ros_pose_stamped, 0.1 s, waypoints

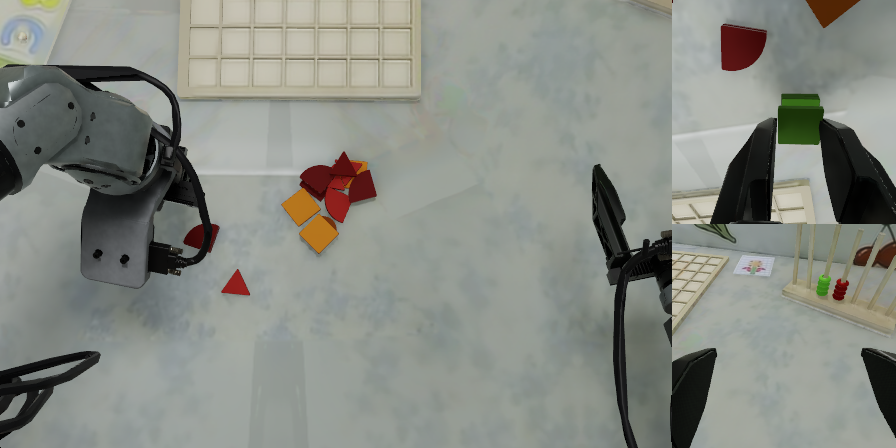R 275 -232 110, 93 19 -32, 20 -98 -1, 82. L 267 157 38, 2 0 -100, 17 98 0, 23. Camera 151 5 686, 13 1 -99, 3 -100 0
right_pose: {position: {x: 0.2746, y: -0.2323, z: 0.1099}, orientation: {x: -0.807, y: -0.077, z: -0.582, w: 0.061}}
right_gripper: {position: 0.0818}
left_pose: {position: {x: 0.2669, y: 0.1571, z: 0.0377}, orientation: {x: 0.087, y: 0.996, z: 0.001, w: 0.010}}
left_gripper: {position: 0.0234}

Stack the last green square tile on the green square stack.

right_pose: {position: {x: 0.2741, y: -0.2329, z: 0.1094}, orientation: {x: -0.808, y: -0.078, z: -0.581, w: 0.061}}
left_pose: {position: {x: 0.2687, y: 0.1569, z: 0.0358}, orientation: {x: 0.079, y: 0.997, z: 0.000, w: 0.012}}
left_gripper: {position: 0.0124}
